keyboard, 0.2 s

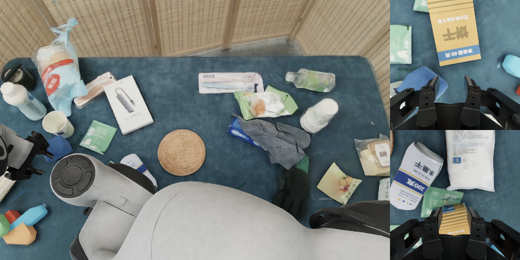R -222 747 96, -12 99 5, -37 0 -93, 40. L -420 767 179, 14 99 -3, -36 2 -93, 40. Camera 858, 2 94 35, 100 -2 0

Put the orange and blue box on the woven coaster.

R> a5 f2 j1 L> d1
